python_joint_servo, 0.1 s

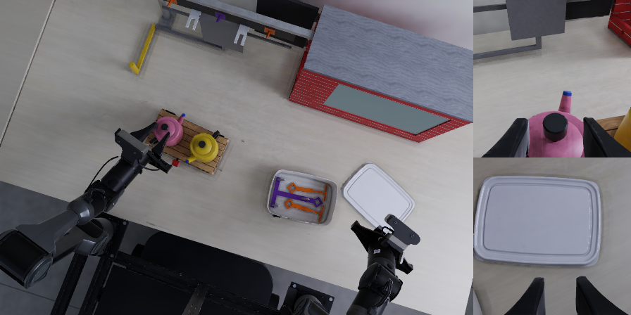R joints -19 65 -36 1 36 0, 250 -388 156, 48 -17 -86, -34 -94 -1, 21. L joints -15 76 -9 1 -41 -1, 300 219 150, 90 -25 -35, -26 -97 0, 38. Camera 180 -35 1232, 12 4 -99, 34 -94 0
right.servo_j([-0.333, 1.132, -0.635, 0.011, 0.634, 0.001])
right.gripper.move(0.021)
left.servo_j([-0.269, 1.322, -0.162, 0.021, -0.713, -0.019])
left.gripper.move(0.038)

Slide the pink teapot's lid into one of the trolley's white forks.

right.gripper.move(0.022)
left.servo_j([-0.262, 1.415, -0.207, 0.029, -0.776, -0.031])
